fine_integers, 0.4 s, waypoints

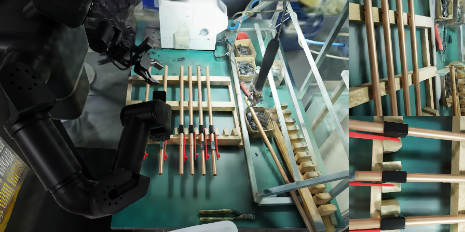R 294 -35 132, -3 34 -94, 100 5 -1, 29. L 267 278 139, 78 -7 -62, -8 -100 1, 93. Camera 384 -610 1039, -4 60 -80, 100 6 0
29437,-3527,13174,-19763,-20764,-3351,2931,26669,27759,13940,27864,-1000,13448,9250

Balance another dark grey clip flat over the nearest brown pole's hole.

30179,-7100,17497,-20708,-19967,-3763,2948,27431,33057,13593,28572,24,12762,7850
